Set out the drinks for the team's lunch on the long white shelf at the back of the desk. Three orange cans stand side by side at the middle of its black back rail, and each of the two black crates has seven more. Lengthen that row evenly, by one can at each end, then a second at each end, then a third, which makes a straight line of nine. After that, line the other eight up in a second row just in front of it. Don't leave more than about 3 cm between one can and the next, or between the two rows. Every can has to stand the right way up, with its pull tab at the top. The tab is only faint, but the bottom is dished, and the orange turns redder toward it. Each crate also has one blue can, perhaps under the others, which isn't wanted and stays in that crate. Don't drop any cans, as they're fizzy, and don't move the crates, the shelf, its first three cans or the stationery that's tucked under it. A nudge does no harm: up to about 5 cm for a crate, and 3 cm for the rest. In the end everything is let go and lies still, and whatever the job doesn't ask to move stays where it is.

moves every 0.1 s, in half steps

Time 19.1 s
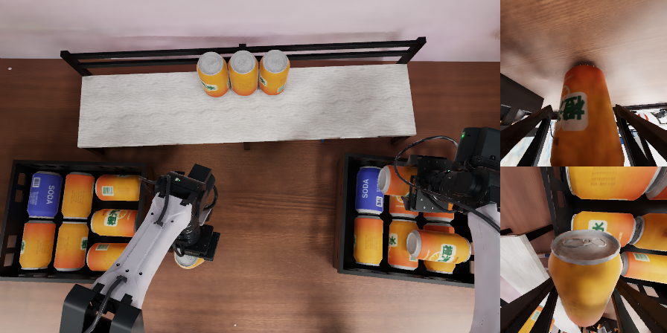C579 R583682274489597520489519402066 L460700236493586450598496479085

R479480532520480482490 L503496505
R472476536526474479490 L505490505509500496500
R470476535525472477490 L505486503517500495500
R468482529523470476490 L504476501530500494500
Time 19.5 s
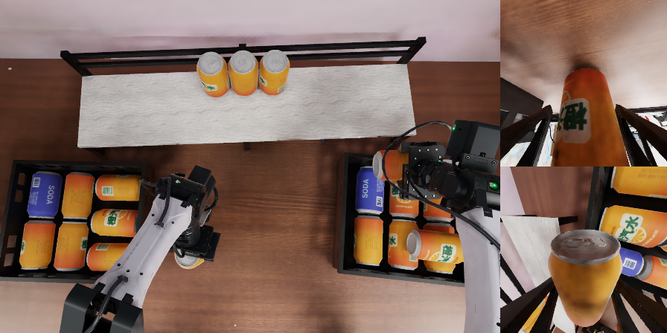C579 R579676284494593536505537407066 L460701236492588453598497479085

R466488529522468474490 L505460503541502491500
R468488529522468472490 L506454507549500489500
R468486529523470469490 L503460505551498489500
R469482531525470469490 L503468503549498489500
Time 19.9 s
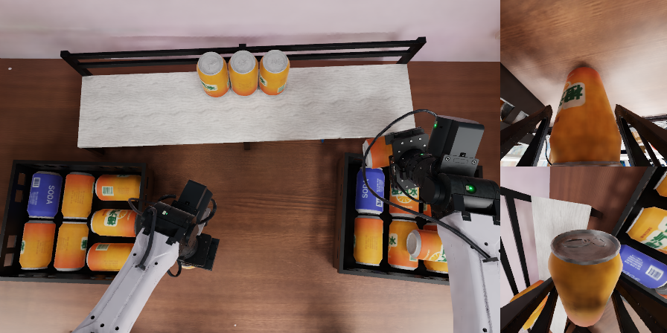C579 R573673292497587550524549416066 L461697237497597477597497477085

R471482530525470469490 L500472500547498490500
R471482530525470469490 L501474502547498490500
R471484532525470469490 L498476501549498489500
R471484530525470469490 L499480502549498489500
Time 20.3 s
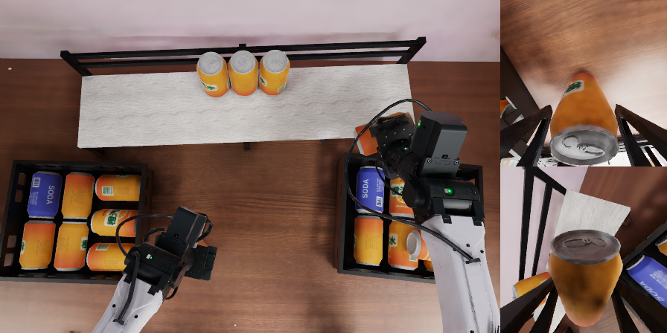C579 R568669300499578563544557431066 L461696237504600504597497477085

R471484530525472469490 L498482501547496490500
R469490531525472469490 L499484502547496490500
R469492531525472469490 L498486501547496490500
R466502529523470469490 L496488501547496490500
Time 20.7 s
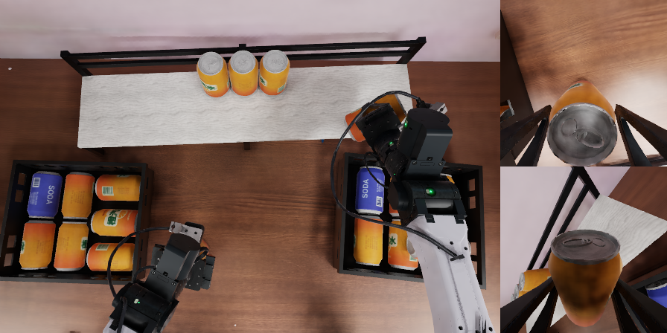C579 R563665308497566575561561449066 L462695238510595531597497477085

R464512530521470468490 L496490501547496490500
R460520531519468470490 L495492503547496490500
R456528530519466470490 L494494502547496490500
R456540530517466471490 L492498502546496492500
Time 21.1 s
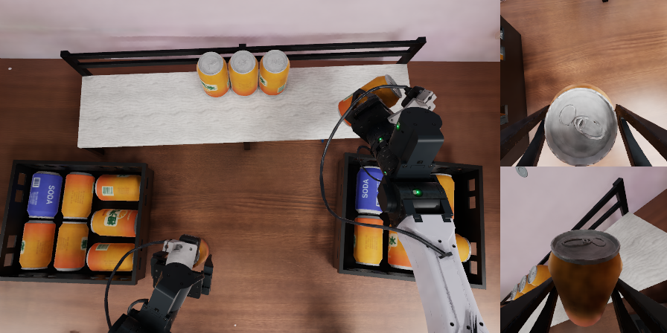C579 R558658315494552585575558470066 L462696238517582555597496477085

R454550529515466469490 L492500502546496492500
R452554529515466469490 L493506504544496493500
R452550529517466469490 L491510504542496493500
R452544529517466471490 L490510503531496498500
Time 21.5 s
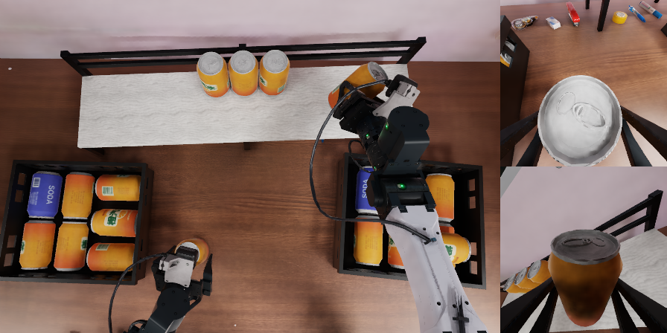C579 R553658322487541591586550490066 L462698239521564574597495477085

R452542529519466470490 L490508501519496501500
R452534531521466470490 L495498503513496501500
R450528531523466469490 L497494503507498502500
R449518534525466469490 L499492502
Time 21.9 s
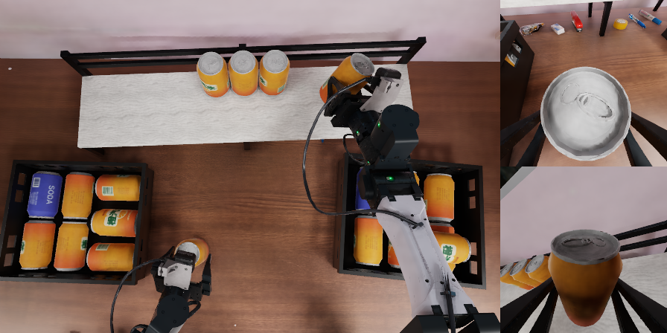C579 R548659327478531592592537509066 L462698239519560578598497478085

R448502538529466470490 L499492502
R446492539534466471490 L501492502
R445486537536466470490 L501494502
R447492534534466471490 L501496502502502499460
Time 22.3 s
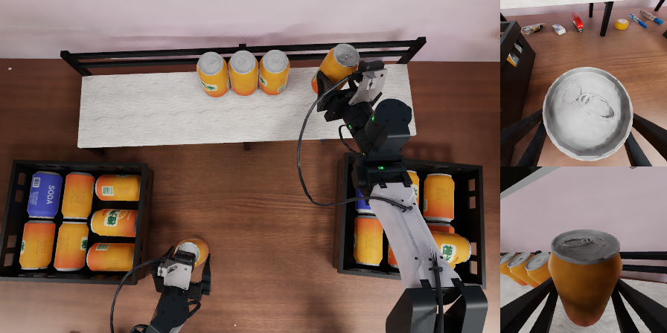C579 R542658333468521592594521528066 L461698239519560578598497479076

R446502532532466471490 L502496501502502499460
R448512530530470474490 L500498500500502500460
R449518528529472476490 L501498502500500500460
R457534524520478480490 L503482503501500498460
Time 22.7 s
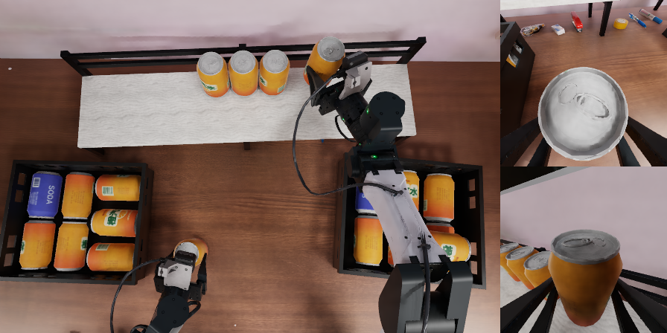C579 R536659338457513590590505542066 L461698239519560578598498478066

R464546522513482486490 L506468507
R473538515510488491490 L506466509
R480536511507492494490 L510456514507500494490
R484530508505494497490 L512448513509500494490
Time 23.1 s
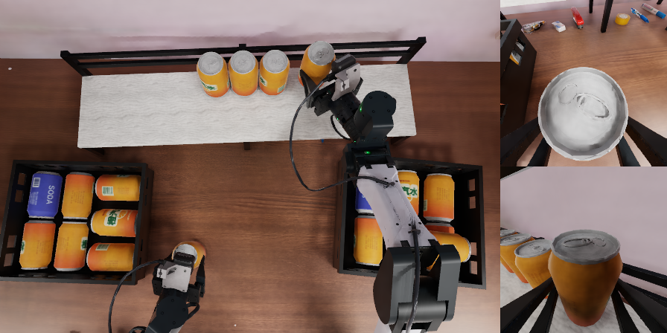C579 R534665340454514588588500547066 L460698237517562576598499478066

R484526510504496499490 L515442517509500494490
R486526510 L516438521510500491490
R486526508 L519434524512500491490
R487524507 L519434524513500488490
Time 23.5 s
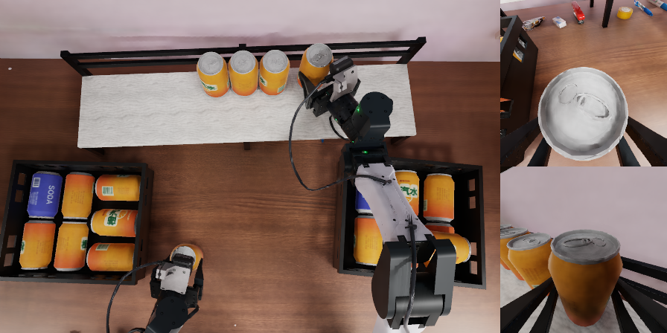C579 R534668341453514587588500547066 L459698236516565574598501478066

R489524505502498499490 L520432528515500488490
R491526504 L519432526515500488490
R491526504 L521434526515500488490
R491524504 L521436526515500488490
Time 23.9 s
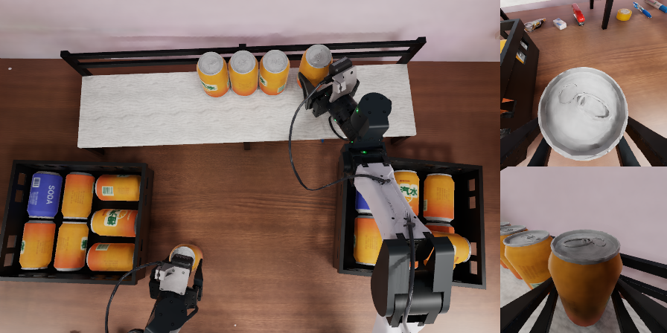C579 R534670341453514587588500547066 L459697236516565574598501478066

R491522504 L519440526515500488490
R490518503 L519440526513500488490
R490514503 L519442526513500488490
R490514503 L521442526513500488490
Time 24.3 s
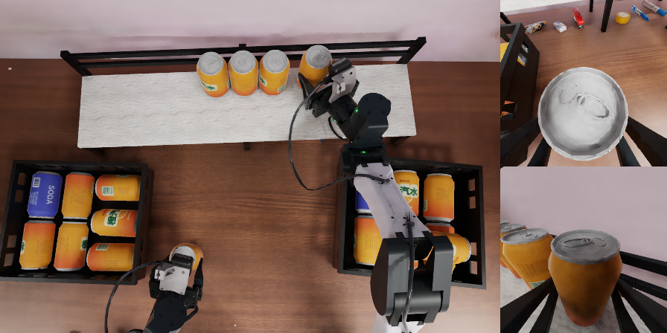C579 R534670341453514587588500547066 L459695236517564575598501478066

R490514503 L518450522513500488490
R490516503 L510468514508500492490
R492512500 L504486507
R494502500 L502496501
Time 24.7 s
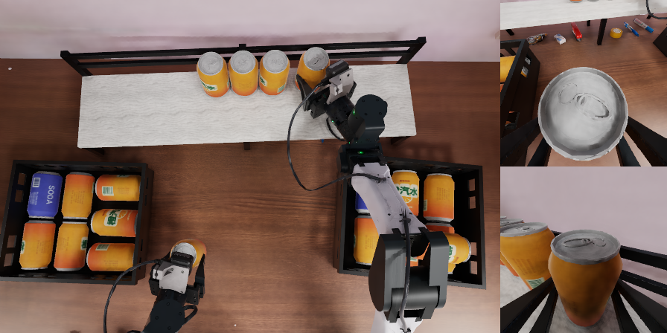C579 R533673341453514587588500547066 L462689239520559578597497477066

R496496501
hold
hold
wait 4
L501486520504500499490
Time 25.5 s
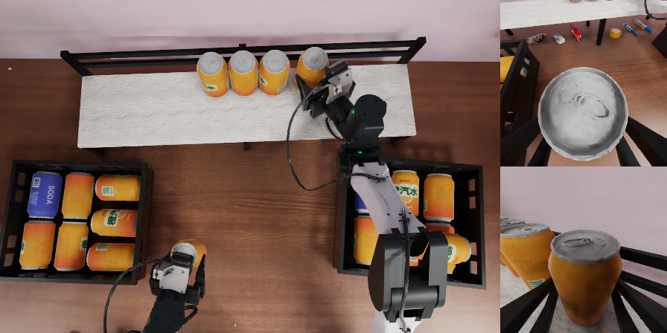C579 R533672341453514587588499548066 L462689239520559578597497477066

L504472538507500496490
L501464560506502498490
L499468566501506502490
L500480556499510504490
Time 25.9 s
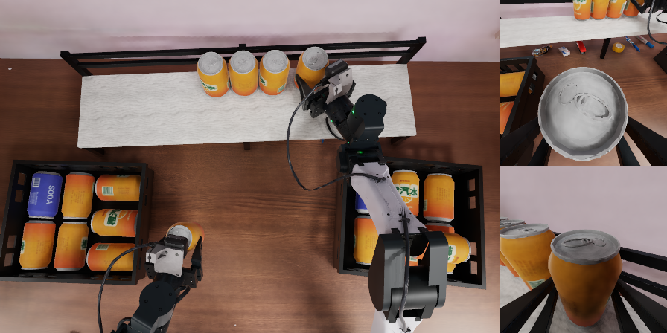C579 R533672341453513587588499548066 L461682250519556581598495480066

L504480555499514504490
L505478561499514502490
L506472571499514502490
L509478551499514502490
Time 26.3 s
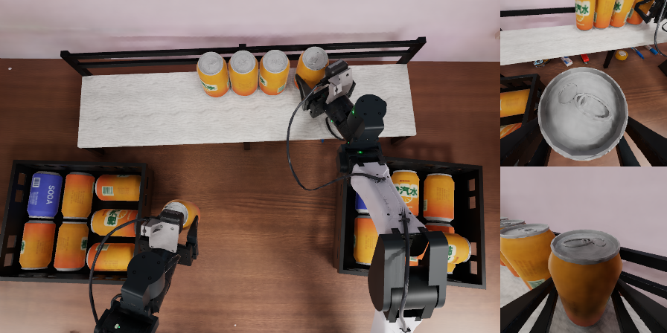C579 R533672341453513587588499548066 L459677261520556580598497478066

L509478551499514502490
L507480558499514502490
L502478572498512501490
L504488548496512501490
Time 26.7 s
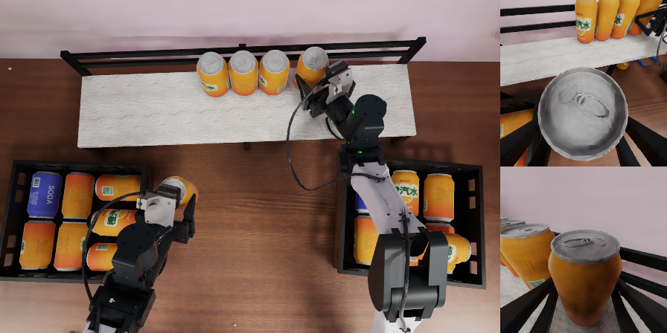C579 R533672341453513587588499548066 L459672273522555580597497476066

L506488548496512501490
L506488554494514502490
L502482572496512501490
L504488548498512501490
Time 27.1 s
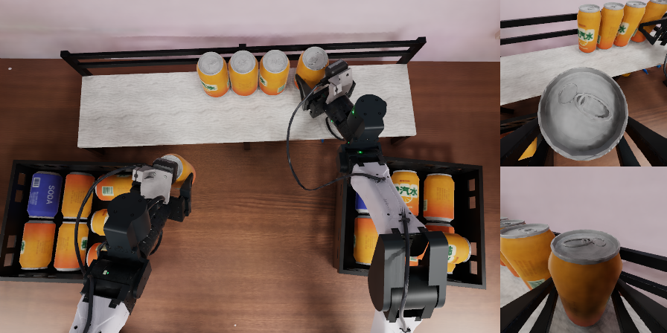C579 R533672341453513587588499548066 L458668283524556579596498473066

L506488546498512501490
L508490554496512499490
L504484571498512499490
L504488555500510500490
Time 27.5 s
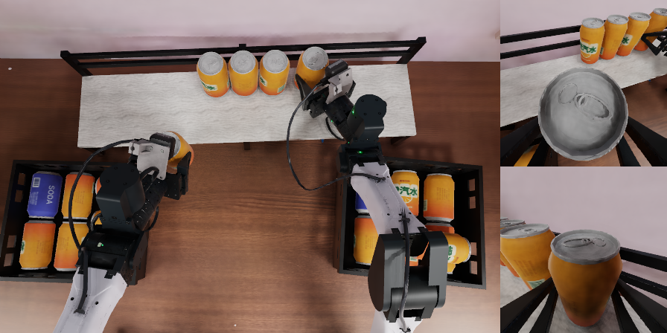C579 R533672341453513587588499548066 L457664294526556579596498471066

L504490555500512500490
L505494561498512499490
L503492576498512499490
L504498555498510499490
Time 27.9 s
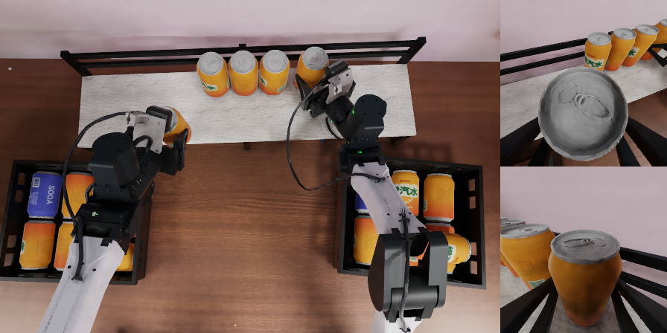C579 R533672341453513587588499548066 L457661306527556578595498468066

L504498555498512501490
L503500561498514499490
L502498578499514498490
L502504555499512498490
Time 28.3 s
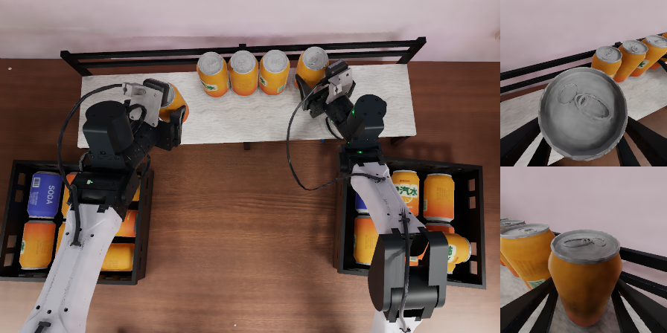C579 R533672341453513587588499548066 L455659318529556578594499466066

L502508555498512499490
L504508563498512499490
L503508576499512498490
L505522567499512498490
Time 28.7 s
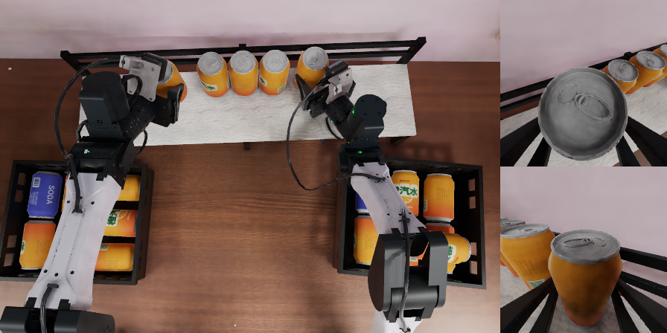C579 R533672341453513587588499548066 L454659330531555577593499463066

L508532554499512498490
L513534542498510499490
L517540525498510499490
L516538512498508499490
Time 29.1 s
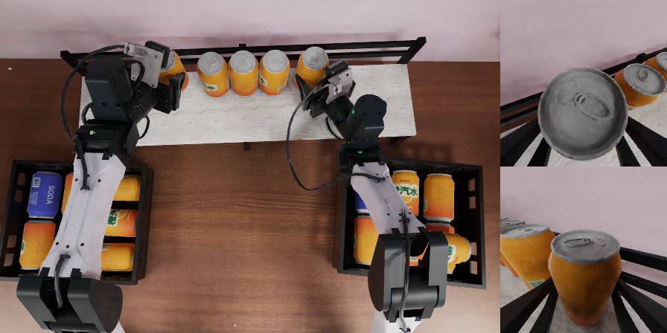C579 R533672341453513587588499548066 L454663337532555577592499462066

L518536506498508499490
L517534504498508499490
L519534501498508499490
L518534499498508499490
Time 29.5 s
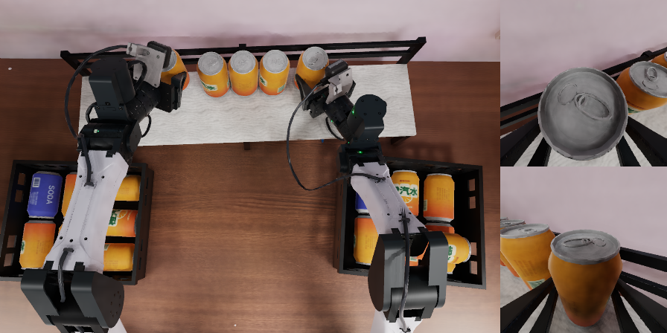C579 R533672341453513587588499548066 L454665338532554578592500462066

L521536494496508499490
L523542492493508498490
L522548490491508498490
L520548491491506498490
L520548491491506498490
L518548491491506498490
L516548492491506498490
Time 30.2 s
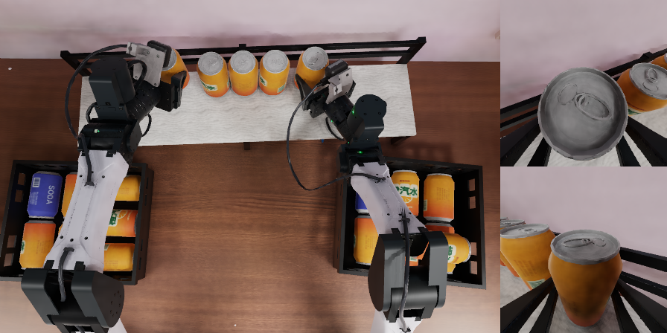C579 R533672341453513587588499548066 L455665339532554578592500461066

L516548492491506498490
L514544492492506500490
L512534491492504500490
L512514491
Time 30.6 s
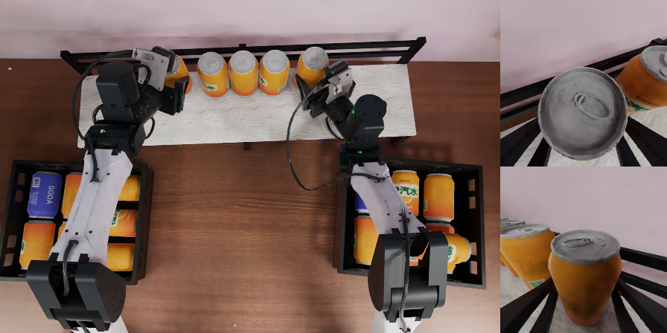C579 R533672341453513587588499548066 L455671338533556576592499461066

L511498493
L509492496
L503492497
L499492498
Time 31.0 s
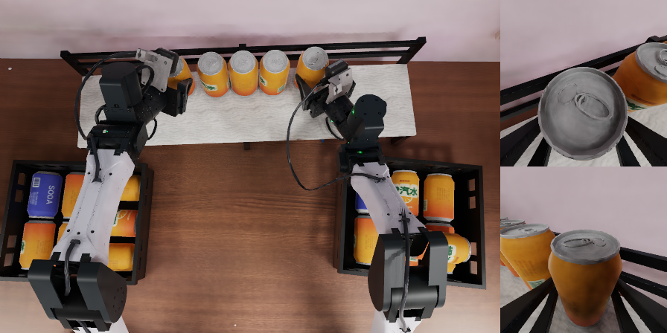C579 R533672341453513587588499548066 L457672338534557575591498459066

L498492499
L498492499
L498492499
L498492499
L498492499
L498492499
L498492501
L498492501
L498492501
L498492501
L498492501
L498492501
L498492501
L500492500
R502502499 L500492500
L500492500
L500492500
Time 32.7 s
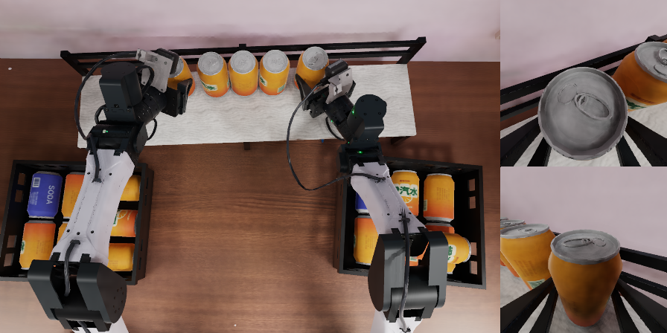C579 R533672341453513587588499548066 L457672338535557574591498459066

R500504500498500501514 L500492500
R500504500498500501509 L498492501
R500502500498502501507 L500494500
R500522494492502500500 L501494502
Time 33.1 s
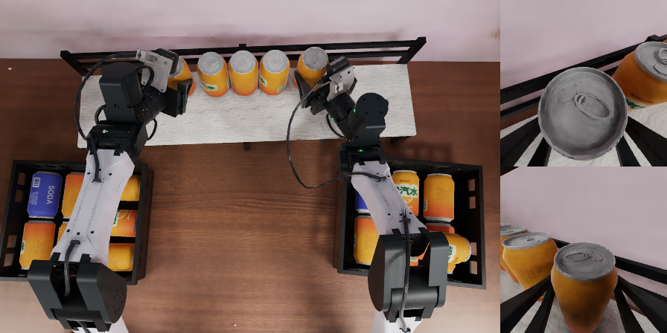C579 R532669342453510587588498548074 L457672338535557574591498459066

R502526493491502498500 L501494502
R500526494492502500500 L498494501
R500524494492502500500 L499494502
R500522494494500500500 L500494500
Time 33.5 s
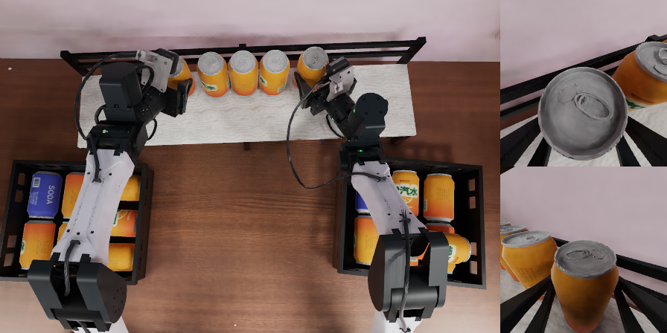C579 R533670342453511587588498548074 L457672338535557574591498459066

R500520494494500500500 L500494500
R507504486 L500494500502500499514
R515488478500500500500 L501496502502500499509
R530468457 L501500502502500499507
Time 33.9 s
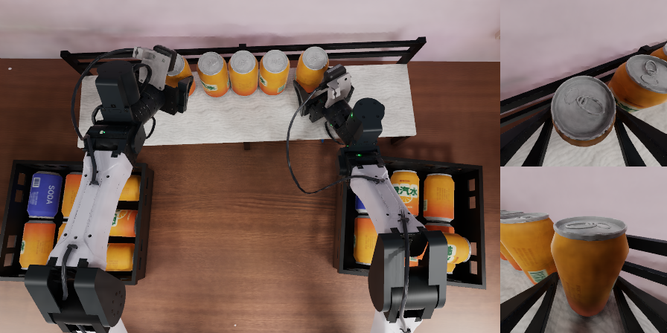C579 R533677339453517586588501548074 L457666338535553577591500459075

R543440441508500500500 L500524500
R536430456513500501500 L500548500490500501500
R540432455511502501500 L496548493488500501500
R543446443505502505500 L492544486488500501500
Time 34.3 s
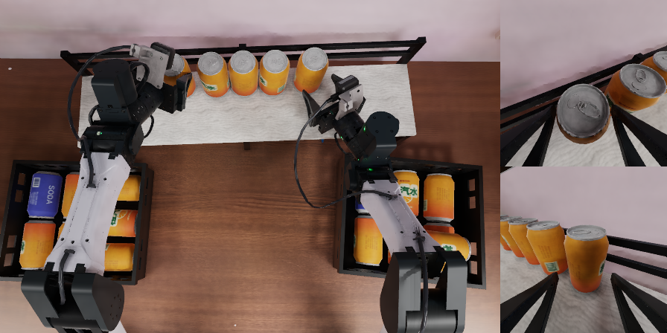C579 R537671330454516587588501547074 L457664338535552578591500459075

R539454442502502506500 L494540483488500501500
R549456442494510510500 L491532473488500501500
R554462438488516516500 L486516469490500501500
R546470453489516513500 L484506471492500500500
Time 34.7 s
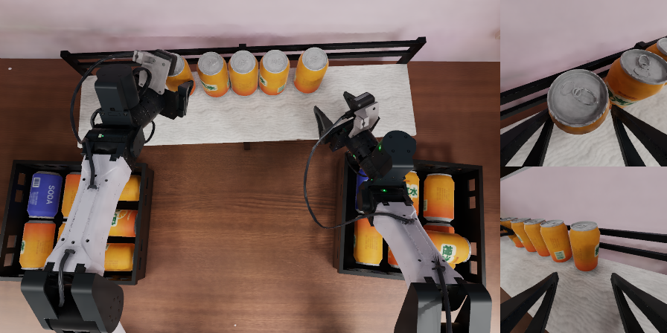C579 R543669319457520588590507543074 L457668335535556575591498458075

R551474458484522519511 L477484467
R556484452477528523511 L471476458
R564482442474534527506 L463472444494498502500
R568472443476538529500 L456472435492498502500
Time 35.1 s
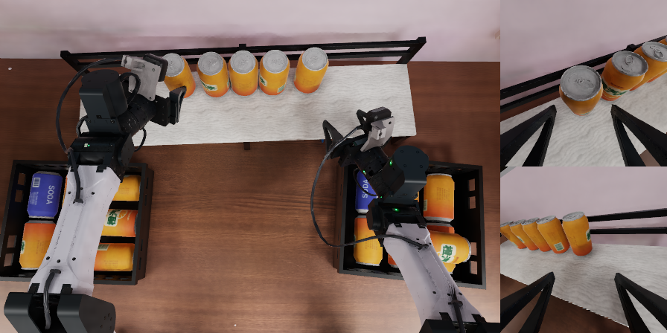C579 R549670310464531588593522530085 L453662328535557574591497459075

R568470443476538529500 L451480430488496503500
R567476441476538529500 L448490429486496504500
R567478441477538531500 L446506427483496505500
R565480442477538531500 L443516424478496504500
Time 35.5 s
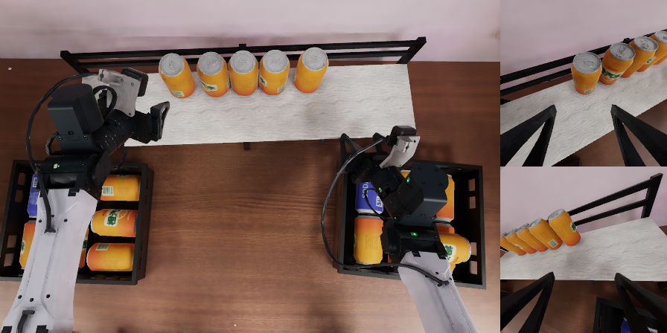C579 R558669299475542587592538508085 L446658317533563570592495462075

R549480465487528522500 L460520448485498504500
R547480465487528520500 L458522451485496504500
R549488456481530522500 L453532440478496504500
R544484464488526518500 L457530447480496503500
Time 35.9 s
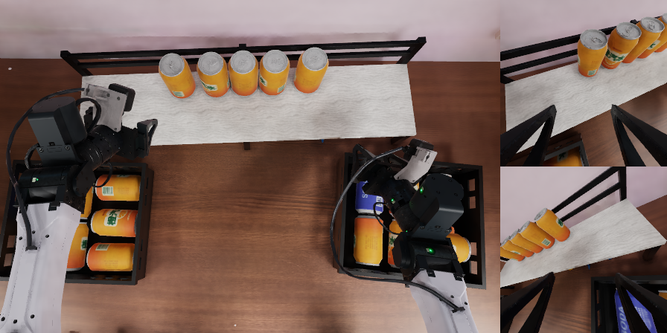C579 R564669291481550584588547491085 L439660308530570565593492465075

R547472465490528519500 L451526447483496505500
R549478458485528521500 L453528438480496503500
R545478468490524517500 L459528447482496503500
R547456475496526517500 L455526446483496505500
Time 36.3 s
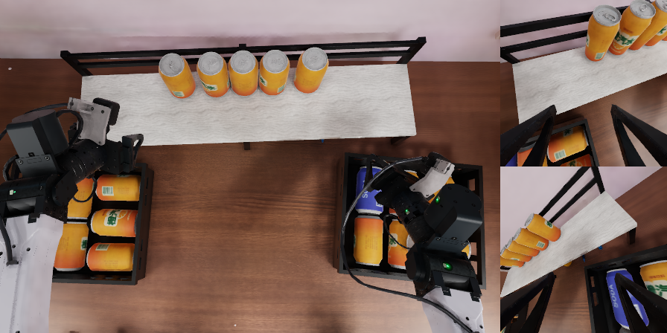C579 R569669283486558580581553476085 L432662300527576559594491468075

R548448471492528518500 L453530438479496506500
R544444480498524515500 L457530445481496505500
R547434484502524514500 L453528446481496505500
R549442473496526517500 L449532437477496506500
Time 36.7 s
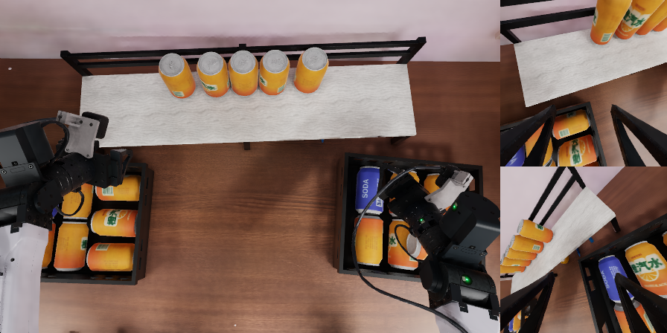C579 R574669276489566574572557460085 L426664292525582551595488472075

R542448479498522515500 L455530446481496505500
R540448479498522517500 L451528445481494507500
R541450473493522520500 L448532435477494508500
R536452478496520517500 L450530443480494509500
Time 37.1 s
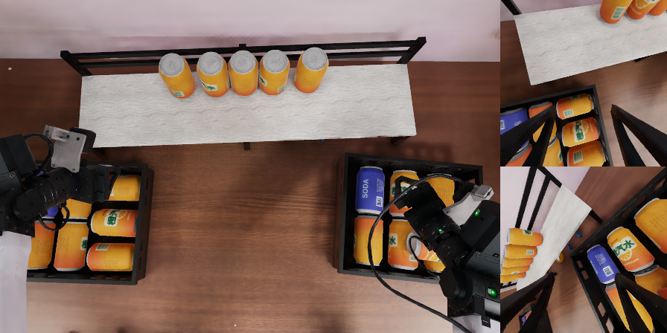C579 R580669268491574567561557445085 L419666283523587544596487476075

R536448480498520517500 L445530440480494509500
R538450472495522520500 L445534432475496508500
R536452478500520516500 L453532440477496508500
R538456480498520517500 L450530441478496510500
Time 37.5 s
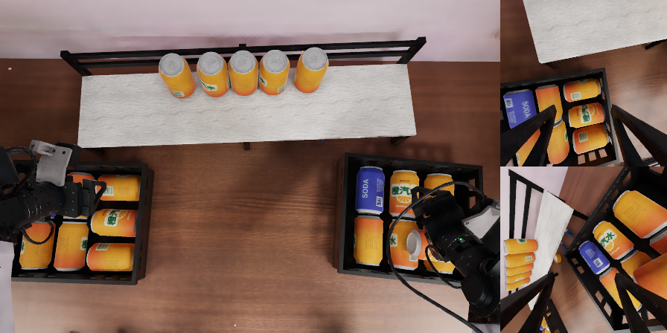C579 R584668261491579560548556433085 L412668275520591536597487480075

R538464472491522521500 L449532431475496508500
R537466482496518516500 L454528442479496507500
R540474486494520516500 L451530438477496508500
R541486475485522522500 L451534430473498507500
